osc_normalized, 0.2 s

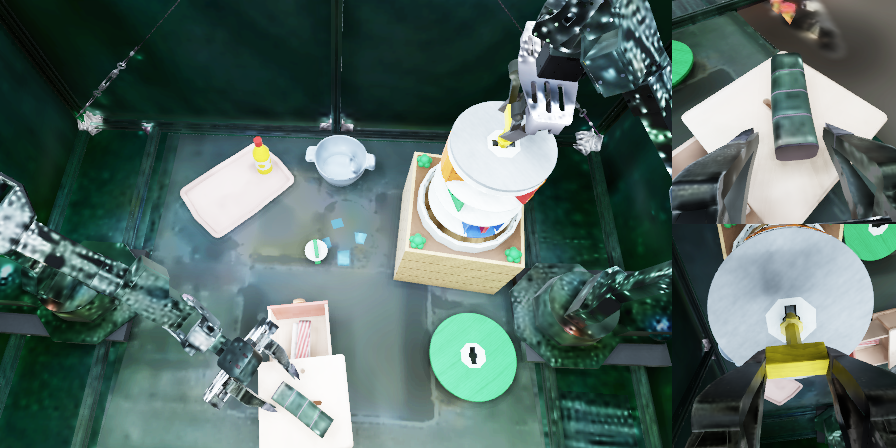R 157 -249 422, -1 -1 -100, -100 6 1, 42. L -177 61 135, -48 -76 -43, -85 53 0, 51. Camera -232 -27 927, 41 2 -91, 5 -100 1

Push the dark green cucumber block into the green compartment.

[0.000, 0.000, 0.000, 0.000, 0.000, 0.000, 1.00, -0.012, -0.014, -0.007, 0.000, 0.000, 0.000, -0.63]
